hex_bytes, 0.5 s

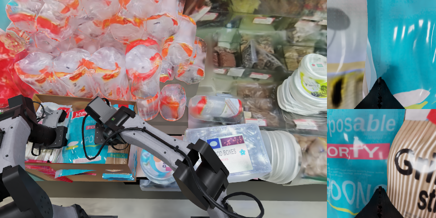R -188 746 289, -37 92 15, 93 36 10, 0. L -334 751 276, 22 96 15, 98 -22 0, 0. Camera 1587, 1 88 48, 100 -1 0

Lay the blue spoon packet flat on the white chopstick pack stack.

80C7628257FF80D7FDFFF7FA8717F480280C7EEFFF
